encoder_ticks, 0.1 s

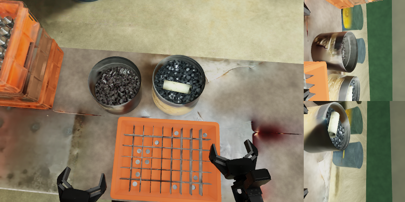R joints 45 -7 -6 -148 -10 27 6, 355 -227 250, 95 15 -27, 14 -99 -2, 107. L joints 70 9 6 -148 7 2 -2, 255 231 242, 95 -13 -27, -14 -99 -1, 107. Camera 279 23 960, 27 1 -96, 3 -100 0
2558,1968,1981,370,1940,2356,2115,107,2846,2156,2115,363,2125,2072,2021,107

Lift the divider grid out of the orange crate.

2558,1968,1981,370,1940,2356,2115,107,2833,2160,2115,343,2125,2127,2026,107
